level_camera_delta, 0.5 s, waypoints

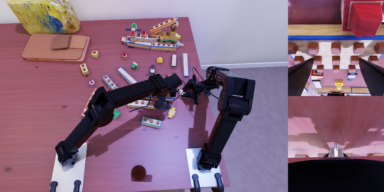R 206 830 459, -72 69 6, -9 0 -100, 31. L 83 803 466, 5 86 50, -100 0 10, 77. Camera 851, 0 88 47, 100 0 0

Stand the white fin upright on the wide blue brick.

R492500502501501498469 L500500500500500500459
